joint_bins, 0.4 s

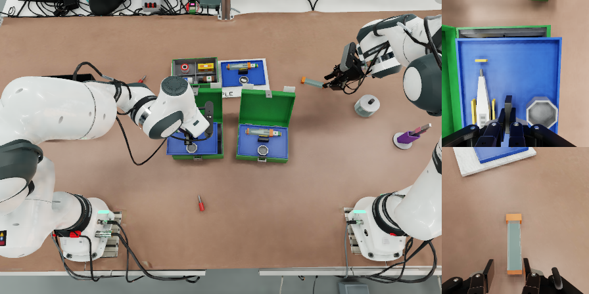R joints 30 28 -30 -125 78 135 -131, 565 -429 49, 18 53 -83, 94 -33 -1, 41. L joints -87 9 33 -142 -10 150 44, 291 148 94, 0 -2 -100, -100 0 0, 9. Camera -99 25 1034, 35 1 -94, 0 -100 -1

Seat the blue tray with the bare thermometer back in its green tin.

129 128 126 128 129 127 128 120 129 128 127 128 128 128 128 0
